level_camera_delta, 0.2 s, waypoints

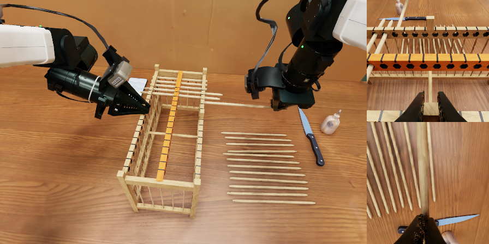R 234 346 357, 4 97 22, 10 -23 97, 5. L -86 336 335, 91 41 -10, -11 0 -99, 12. Camera 523, 1 75 66, 100 -2 0

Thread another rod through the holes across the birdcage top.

R481501502500500501495 L499507501498501502488
